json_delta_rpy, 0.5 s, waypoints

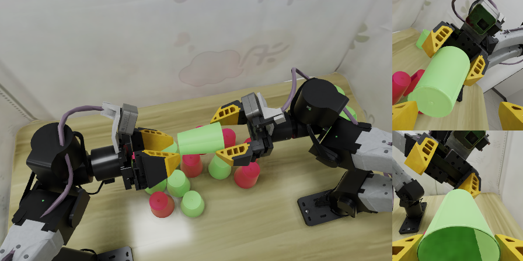R 170 -31 218, 9 99 -7, 99 -10 -5, 58. L 164 66 237, 0 -100 -9, -73 -7 68, 69. Camera -5 61 713, 37 -10 -92, -25 -97 0

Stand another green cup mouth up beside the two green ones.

{"right": {"position": {"x": 73.0, "y": -53.8, "z": 3.2}, "rotation": {"roll": -31.9, "pitch": -18.2, "yaw": -9.0}, "grip": 0.51}, "left": {"position": {"x": -50.1, "y": -23.3, "z": -16.9}, "rotation": {"roll": 25.9, "pitch": -18.7, "yaw": -15.8}, "grip": 0.75}}
